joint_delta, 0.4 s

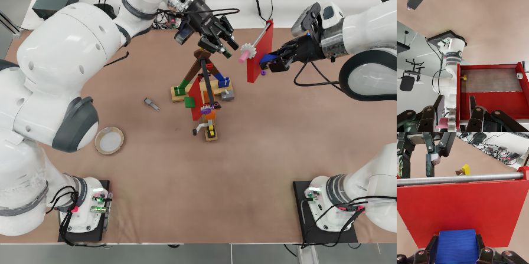R joints 60 -38 -26 -151 8 154 -25, 395 -205 406, 31 59 -75, 83 -55 -10, 51. L joints 104 -34 -127 -82 -89 82 -77, 405 -81 448, -54 -73 -42, 83 -55 -10, 37. Camera -53 19 934, 35 1 -94, 0 -100 -1

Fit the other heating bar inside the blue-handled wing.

R500500500500500500500460 L507499497507503490500501
